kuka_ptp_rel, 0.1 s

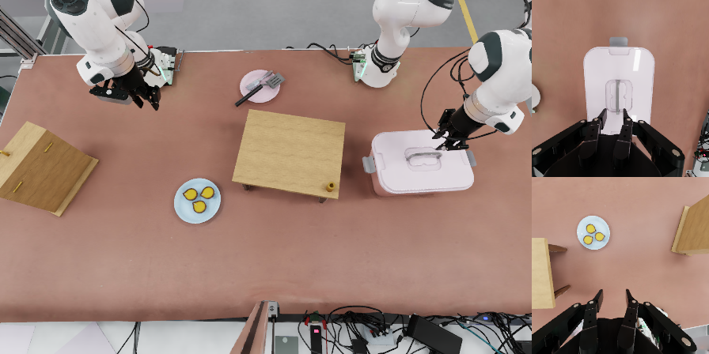R joints 55 -30 -26 -138 -13 109 47, 366 -353 338, 0 0 -100, -18 -98 0, 49. L joints -6 -12 11 -135 1 124 -89, 474 571 270, 2 -2 -100, 100 6 1, 37. Camera 869 35 1046, -34 -2 -94, 0 100 -2

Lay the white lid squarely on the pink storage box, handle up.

R: GRIP(48.4)
L: PTP_REL {A1 0.05, A2 0.04, A3 -0.06, A4 0.04, A5 -0.04, A6 -0.01, A7 -0.01}
L: GRIP(36.2)
